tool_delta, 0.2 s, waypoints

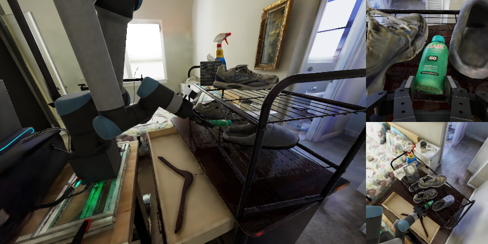R 95 238 484, 79 59 16, 20 1 -98, 37. Camera 442, -2 43 90, 100 5 0

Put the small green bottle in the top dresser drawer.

R503476453491500515463
